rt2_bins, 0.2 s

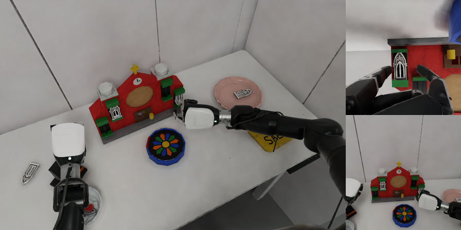R 579 -156 68, 92 -2 -39, 4 100 3, 45, tips -10 117 178, -8 184 179, -9 118 108, -35 125 113, -59 129 105. L 598 210 127, 63 -7 -77, 68 -42 60, 8, tips 6 134 177, 6 164 175, 12 122 112, 39 125 116, 64 129 106. Camera 92 140 789, 53 -28 -80, -46 -89 0

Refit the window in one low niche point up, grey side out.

0 134 122 126 123 119 134 125 128 128 128 128 128 128 128 128 128 128 128 128 128 128 128 128 128 128 128 128 128 240 128 128 128 128 128 128 128 128 128 128 128 128 128 128 128
